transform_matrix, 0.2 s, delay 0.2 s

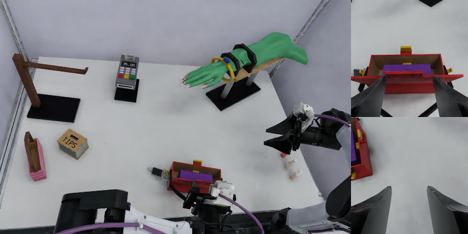R 275 -286 202, 43 83 -35, 89 -46 -1, 50. L 128 -47 166, 97 -22 -8, -22 -98 0, 67. Camera -118 200 859, 56 -21 -80, -11 -98 18
right matrix: 0.168 0.886 0.433 0.275 0.304 -0.464 0.832 -0.286 0.938 -0.008 -0.348 0.202; gripper: 0.050
left matrix: 0.083 -0.217 0.973 0.128 -0.015 -0.976 -0.217 -0.047 0.996 0.003 -0.084 0.166; gripper: 0.067

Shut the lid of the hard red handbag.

right matrix: 0.168 0.886 0.432 0.275 0.304 -0.464 0.832 -0.286 0.938 -0.009 -0.347 0.202
left matrix: 0.078 -0.214 0.974 0.130 -0.004 -0.977 -0.214 -0.041 0.997 0.013 -0.077 0.169; gripper: 0.068
